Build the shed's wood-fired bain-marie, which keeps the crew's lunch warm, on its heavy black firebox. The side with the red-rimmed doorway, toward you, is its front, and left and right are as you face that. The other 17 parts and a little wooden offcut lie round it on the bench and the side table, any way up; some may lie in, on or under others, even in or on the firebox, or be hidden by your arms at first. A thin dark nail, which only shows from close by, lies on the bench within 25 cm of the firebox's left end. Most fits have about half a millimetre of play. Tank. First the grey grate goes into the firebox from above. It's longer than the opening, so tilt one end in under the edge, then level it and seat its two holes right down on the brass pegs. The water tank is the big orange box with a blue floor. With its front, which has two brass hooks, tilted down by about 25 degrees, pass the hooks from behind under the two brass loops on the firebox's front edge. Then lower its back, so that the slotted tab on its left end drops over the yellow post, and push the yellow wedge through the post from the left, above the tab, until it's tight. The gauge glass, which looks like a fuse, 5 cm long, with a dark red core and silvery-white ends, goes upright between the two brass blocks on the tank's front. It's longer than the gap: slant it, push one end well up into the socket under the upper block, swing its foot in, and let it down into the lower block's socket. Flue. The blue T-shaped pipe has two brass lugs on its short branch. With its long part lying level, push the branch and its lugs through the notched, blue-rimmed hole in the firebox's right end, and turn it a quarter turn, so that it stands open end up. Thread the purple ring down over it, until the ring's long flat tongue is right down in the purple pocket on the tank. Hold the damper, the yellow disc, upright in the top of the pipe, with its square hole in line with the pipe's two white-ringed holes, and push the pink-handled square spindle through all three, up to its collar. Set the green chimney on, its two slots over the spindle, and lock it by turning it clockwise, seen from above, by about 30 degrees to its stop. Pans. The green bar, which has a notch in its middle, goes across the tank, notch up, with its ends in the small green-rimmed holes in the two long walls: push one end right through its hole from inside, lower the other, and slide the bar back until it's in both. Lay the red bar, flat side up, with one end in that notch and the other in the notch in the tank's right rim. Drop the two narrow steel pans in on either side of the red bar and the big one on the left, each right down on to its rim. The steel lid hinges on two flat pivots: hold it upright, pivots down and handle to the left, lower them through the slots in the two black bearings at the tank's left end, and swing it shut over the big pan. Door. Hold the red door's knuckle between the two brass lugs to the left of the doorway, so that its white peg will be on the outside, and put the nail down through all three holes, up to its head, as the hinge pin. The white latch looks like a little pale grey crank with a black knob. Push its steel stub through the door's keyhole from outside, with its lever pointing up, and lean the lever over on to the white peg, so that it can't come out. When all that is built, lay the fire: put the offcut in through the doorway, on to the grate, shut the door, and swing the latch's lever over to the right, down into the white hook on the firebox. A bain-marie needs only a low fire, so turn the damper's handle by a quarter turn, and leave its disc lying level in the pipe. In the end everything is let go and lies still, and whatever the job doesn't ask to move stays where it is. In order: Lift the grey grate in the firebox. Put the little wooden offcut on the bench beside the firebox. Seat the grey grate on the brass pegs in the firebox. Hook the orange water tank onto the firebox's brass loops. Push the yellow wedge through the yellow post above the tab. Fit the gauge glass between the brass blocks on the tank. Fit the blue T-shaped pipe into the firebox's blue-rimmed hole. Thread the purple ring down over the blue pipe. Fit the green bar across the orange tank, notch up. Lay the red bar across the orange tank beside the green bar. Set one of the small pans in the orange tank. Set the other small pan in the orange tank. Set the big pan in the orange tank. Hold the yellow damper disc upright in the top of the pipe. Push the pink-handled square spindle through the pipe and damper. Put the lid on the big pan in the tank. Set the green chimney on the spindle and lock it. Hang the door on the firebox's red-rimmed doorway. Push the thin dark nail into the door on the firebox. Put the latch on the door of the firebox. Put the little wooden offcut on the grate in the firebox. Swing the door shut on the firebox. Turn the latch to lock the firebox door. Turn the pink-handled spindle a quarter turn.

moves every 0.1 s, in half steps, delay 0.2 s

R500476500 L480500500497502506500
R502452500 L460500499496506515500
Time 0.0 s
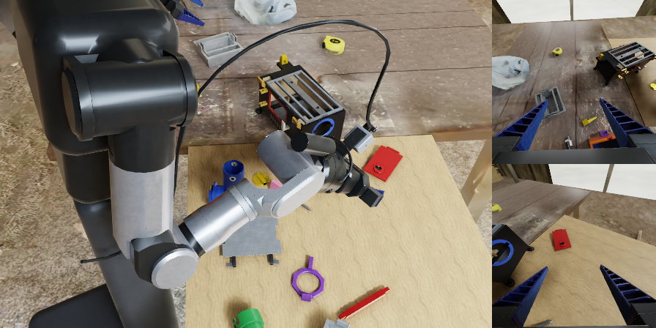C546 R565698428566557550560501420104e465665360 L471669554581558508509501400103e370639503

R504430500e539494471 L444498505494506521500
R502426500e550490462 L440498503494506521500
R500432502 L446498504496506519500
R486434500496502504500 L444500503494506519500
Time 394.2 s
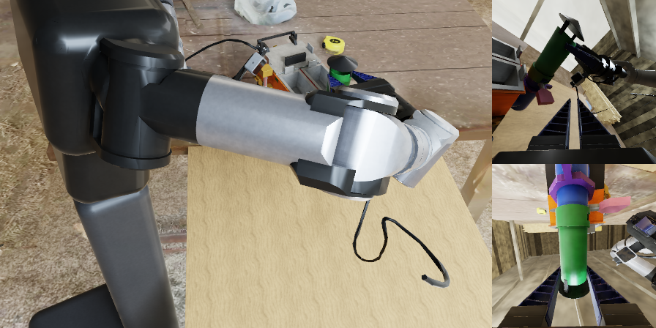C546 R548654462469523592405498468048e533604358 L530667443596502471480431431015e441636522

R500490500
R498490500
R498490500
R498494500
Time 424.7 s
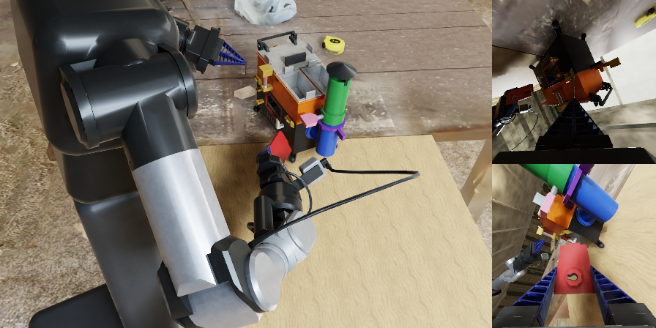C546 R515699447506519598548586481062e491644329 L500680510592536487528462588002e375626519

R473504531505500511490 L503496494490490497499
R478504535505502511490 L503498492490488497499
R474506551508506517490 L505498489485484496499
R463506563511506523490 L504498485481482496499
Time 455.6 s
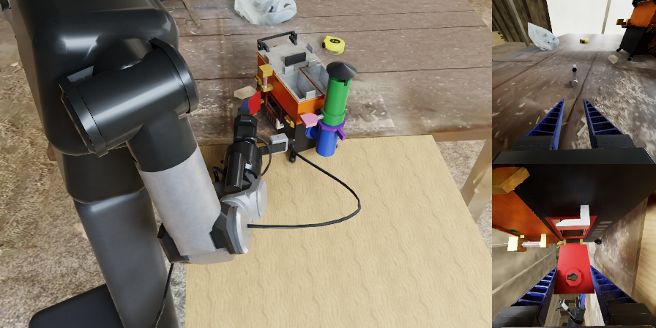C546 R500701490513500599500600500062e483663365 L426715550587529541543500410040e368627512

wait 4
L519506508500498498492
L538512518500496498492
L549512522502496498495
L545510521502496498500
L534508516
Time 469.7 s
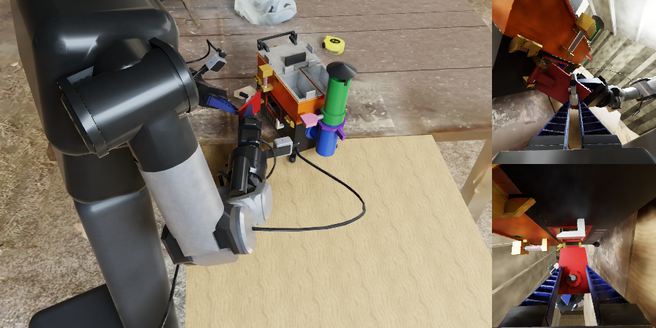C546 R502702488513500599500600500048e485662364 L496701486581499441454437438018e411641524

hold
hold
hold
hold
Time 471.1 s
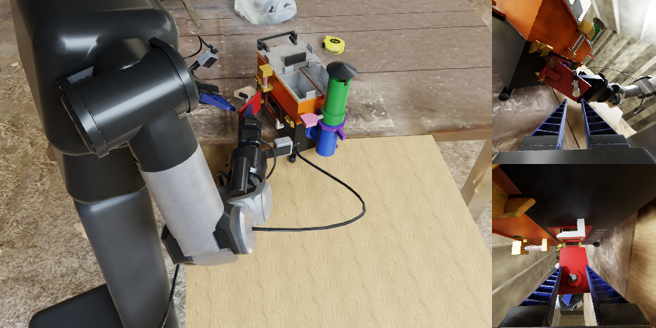C546 R503702488513500599500600500048e485662364 L491702493583503445458439433030e407638526

R496498500500502500500 L494514533519472506500
R492498501500504500500 L494514533519472506500
R484498502 L492514533521472506506
R480498502 L494514535521472504506
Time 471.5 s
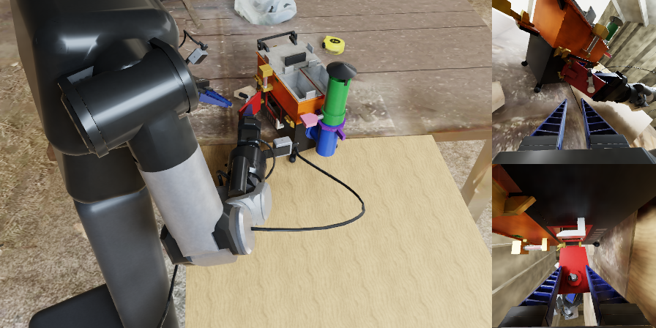C546 R502702488514500599500600500048e484663364 L489706501592513464475450417030e397635526

R477500507 L494514535519472504509
R475500509 L494516535519472506507
R475502509 L494516535519472506500
R475502509 L494514535521472504500
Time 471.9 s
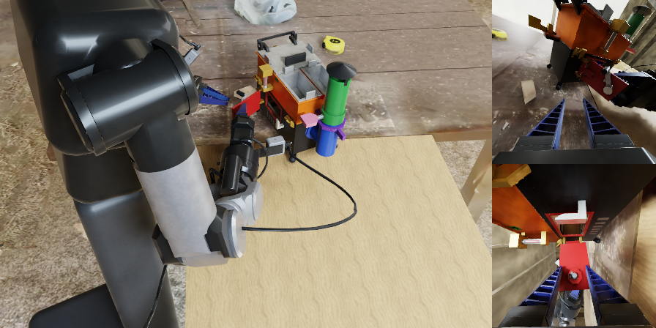C546 R498702489515500599500600500048e481664364 L488709509597521486494464407040e388635522

R474502515 L494514535521470504500
R474502517 L492514537519470504500
R476502519498498500500e497502512 L493514539519470504500
R478504519e500502514 L493516541521470506500e474544416
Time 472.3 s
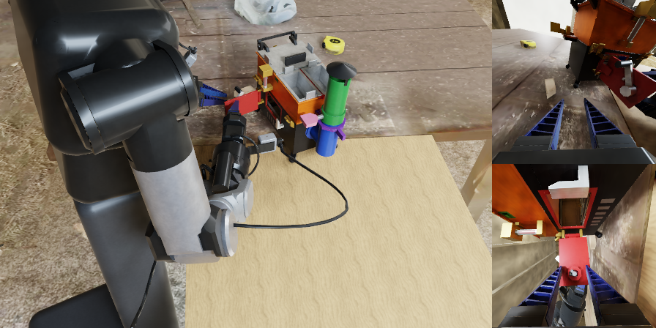C546 R493701492515500599500600500048e478664366 L487713516596525510515480403042e380640513

R480500522 L493514539521470504500e484546411
R483500524 L489514542521470504500
R487500526 L491512527510482503500
R489500525 L493506511
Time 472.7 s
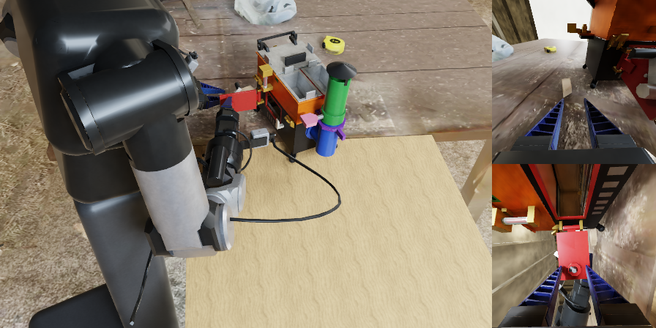C546 R489702495514501599499600500048e476665369 L487715523592524531533494406042e376648499

R492500521 L496502504
R496502519
R498502516 L496500502
R497500512 L496500502
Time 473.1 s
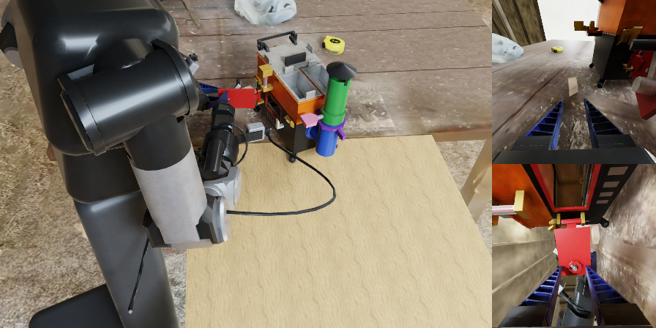C546 R487701501514501599499600500048e475665373 L486716526589523539540499408042e376651493

R506500485500498500493e517498488 L498502502
R513502460500498500493e524496463
R522500443502500500488
R525494441504500502491
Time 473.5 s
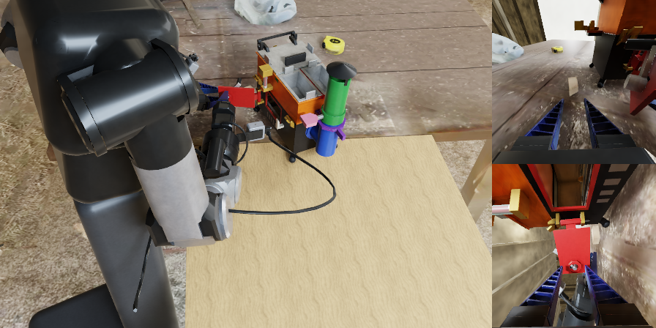C546 R487701502514501599498600500045e476665374 L486717526589524539540499408042e376651493

R524498451502500502495
R525494453
R530490444504500502500
R534494444
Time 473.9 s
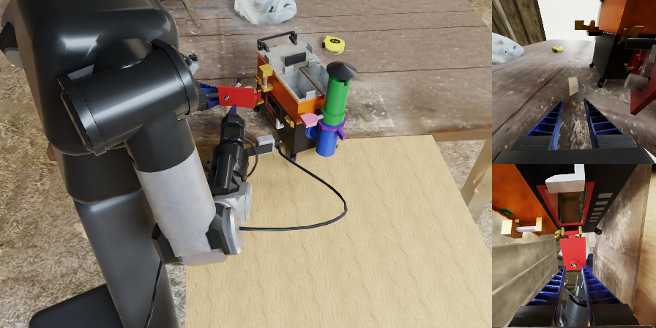C546 R493701489513499599498600501033e481663364 L486717526589524539540499408042e376651493

R534490448502500502500
R536482445
R536482447502500500500
R536478449
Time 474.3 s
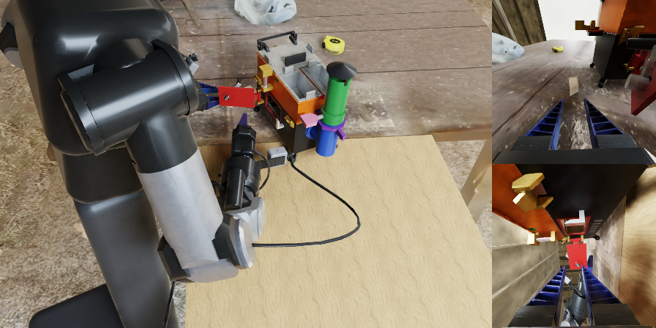C546 R500699478513497599497600503033e485660355 L486717526589524539540499408042e376651493

R538476447502500502500
R537474451
R535474454
R539470451
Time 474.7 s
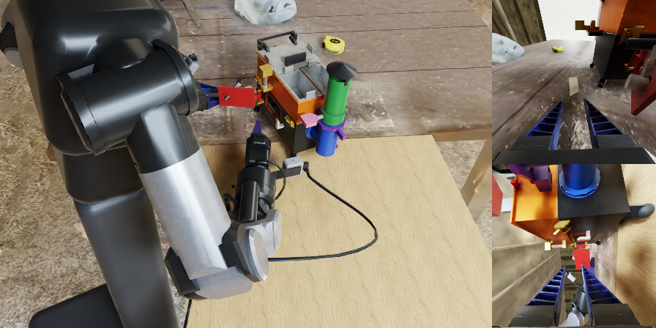C546 R507696468513496599496600504033e489656347 L486717526589524539540499408042e376651493

R537472453
R537470455
R539468453
R539470455
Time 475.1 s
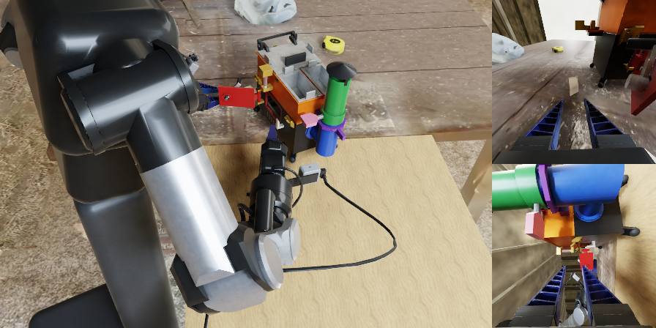C546 R516690457513496599496600504033e494649338 L486717526589524539540499408042e376651493

R534470464
R531472472
R528476479
R522482481
